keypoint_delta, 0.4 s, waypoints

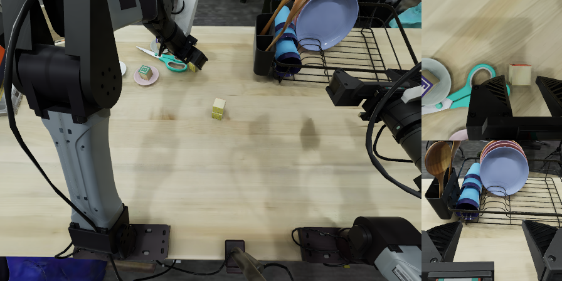R 304 305 284, 0 25 97, 100 0 0, 93. L -55 483 497, 34 88 32, 72 -2 -70, 51. Camera 526, 0 91 41, 100 0 0

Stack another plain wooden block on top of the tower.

R500500500505500500496499500 L503524502496502506502500500
